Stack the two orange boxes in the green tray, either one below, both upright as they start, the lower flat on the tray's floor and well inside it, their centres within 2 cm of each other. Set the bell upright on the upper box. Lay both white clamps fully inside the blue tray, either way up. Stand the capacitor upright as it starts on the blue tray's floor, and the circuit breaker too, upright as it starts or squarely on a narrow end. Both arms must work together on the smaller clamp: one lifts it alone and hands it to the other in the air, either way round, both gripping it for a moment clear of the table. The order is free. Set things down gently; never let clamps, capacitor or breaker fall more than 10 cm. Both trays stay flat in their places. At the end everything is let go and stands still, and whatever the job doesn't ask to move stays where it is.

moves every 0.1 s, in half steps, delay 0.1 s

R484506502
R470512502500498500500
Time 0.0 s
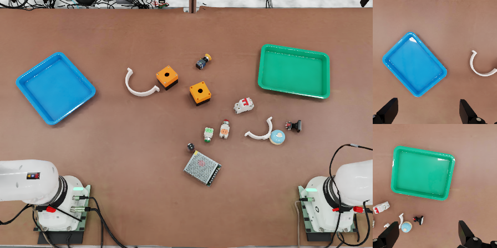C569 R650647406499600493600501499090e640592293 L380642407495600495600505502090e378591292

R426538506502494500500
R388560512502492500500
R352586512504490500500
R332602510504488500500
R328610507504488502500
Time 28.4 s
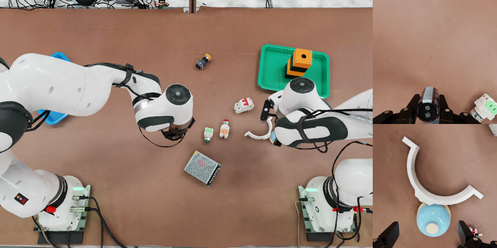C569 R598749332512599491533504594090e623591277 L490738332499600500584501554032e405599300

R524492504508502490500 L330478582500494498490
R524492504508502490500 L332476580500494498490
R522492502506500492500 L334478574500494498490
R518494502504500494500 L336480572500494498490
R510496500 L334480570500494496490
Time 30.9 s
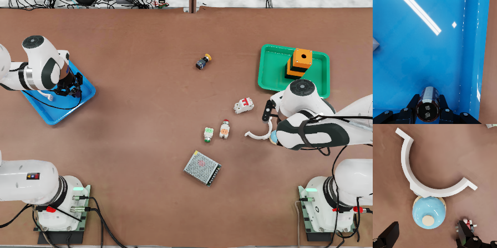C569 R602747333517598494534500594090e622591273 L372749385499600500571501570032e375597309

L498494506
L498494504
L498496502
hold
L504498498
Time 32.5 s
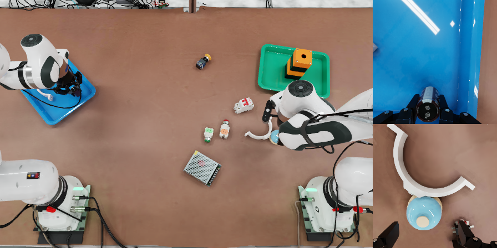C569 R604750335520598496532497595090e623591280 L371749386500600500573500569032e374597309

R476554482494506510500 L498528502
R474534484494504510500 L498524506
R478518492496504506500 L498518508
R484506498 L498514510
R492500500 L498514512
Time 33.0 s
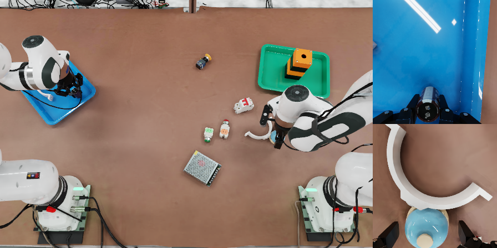C569 R602758333516598493533501594090e630593297 L371751385500600498573501569032e374597311

R496498498 L498514510504500500531
R498498496 L498514508502500500531
R498498496 L498502506502500500531
R498498496 L498488504500500500524
R498498496502498500460 L500458502500500500511
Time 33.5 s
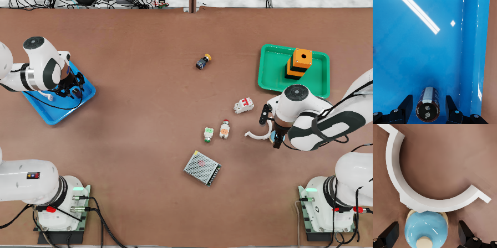C569 R602758333516598493534501594090e631594298 L371752386500600499573500569052e374598312

R498500496502498500460 L500432498
R500500496502498500460 L516410492500504500500
R502500496502500500460 L532396484500508500500
R504500496502500500460 L578410476500522498500
R504500498502500500460 L618430468500532496500
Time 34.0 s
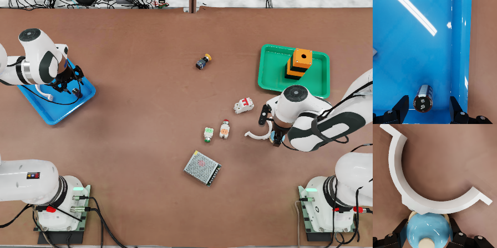C569 R601758333516599494534501594064e630594298 L373743390500600501575499567063e375595306

R508490496502500500460 L658458460500544494500
R514482496 L678478453500550494500
R518454496 L684488451500554494500
R528428506 L682490455502556494500
R530398518506494494490e439490278 L678490461504556494500
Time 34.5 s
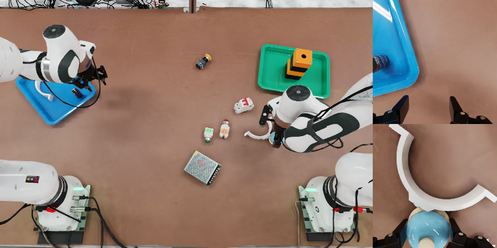C569 R600758331513599491536504593064e628593295 L401737387505600502589495545063e381593300

R528372526508494492490e457500262 L676492469508556494500
R528358556510494492490 L678494477508554494500
R528358580508496496490 L682498481508554494500
R532364610 L684502485508554494500
R532372632494500506490 L684506487508556494500
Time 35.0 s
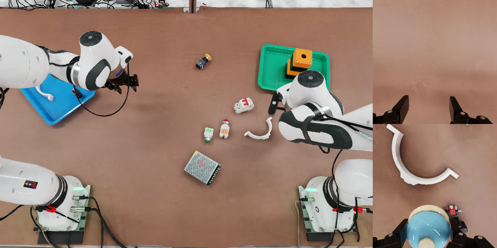C569 R606739337519598496535497594064e621592261 L436735380510599503599490510063e387594300

R540396650490500506490 L682508489510558496500
R546416662488502506490 L682508491512558498500
R546452666486502508490 L684508493512558498500
R542480666484502510490 L686508493512558498500
R540504668482502512490 L686508493514558498500
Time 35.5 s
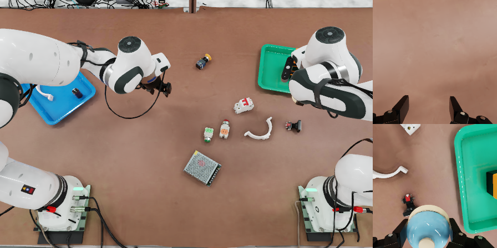C569 R616717366521598502535491593064e621592267 L475735376517598504594485470063e397600309

R540514670482504512490 L686508493514556500500
R543518674482506512490 L686508493516556500500
R545516676484506512490 L686508493516556500500
R548516670486506510490 L686508493516556502500
R550516662486506510490 L686508495518556502500
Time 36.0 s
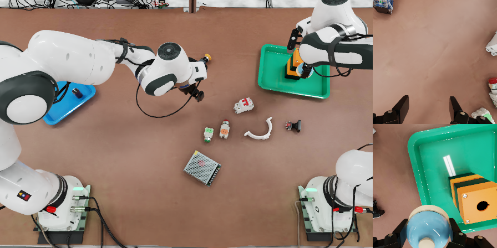C569 R624716396520598499535494594064e635593296 L511735373524597506576485437063e410611318

R544518630488506508490 L688508495518556504500
R538518602488506506490e544558606 L690508497520556502500
R526524564490506504490e526546576 L688508497520554502500
R518528534490502500490 L688508499522554502500
R514522516490500500490 L660510504520544504500
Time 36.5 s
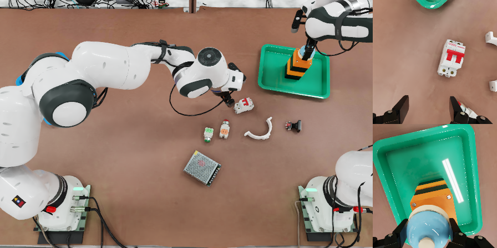C569 R630718416516599498537496593064e644601314 L546735369529596506548491413063e426627322

R516516506490502500490 L634514508518536504500
R520510506492502500490 L588516512514522504500
R522510506492504500490 L552516516510512504500
R522510506492504500490 L522510516508506504500
R522510506492504500490 L508502514508504504500
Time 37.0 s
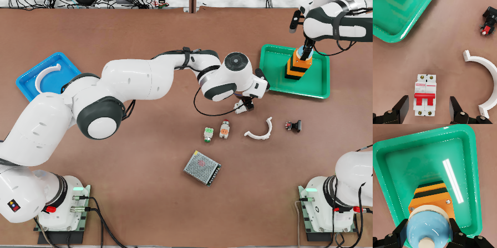C569 R629720416516599497536497593064e645602316 L566738368531595506531496405063e438645321

R518510508492502500490 L502494510508502506500
R510510508 L500490504508502506500
R502508506 L500492502508502506500
R498504504 L498494500508502506500
L500494498506500504500
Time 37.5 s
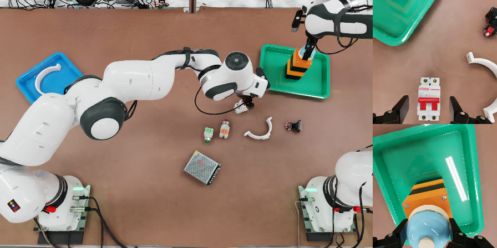C569 R631721417516598493539500592064e646604319 L567738369531595508530498405063e439647321

R500496498 L500496498
R502494496
R504494496
R504496496
R504496496
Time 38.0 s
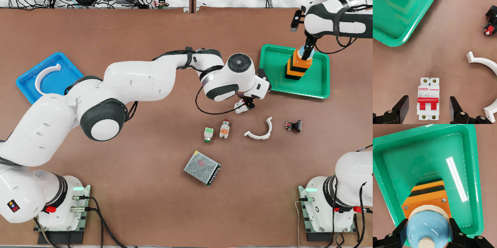C569 R631722418516599493538501593064e646604320 L567738369530595509530500405063e439647320

R504496496
R502494496
R502494496
R502500496 L502514502
R502504496 L504528504
R502512496 L504550506
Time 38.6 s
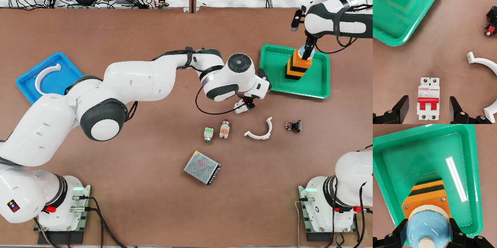C569 R631721418516598493537501593064e646604320 L567738369529595510530500405063e439648320

R500518496 L506568506
R500520496 L508564506
R498522496 L510554504
R496522496 L514532504
R494520498 L514514506
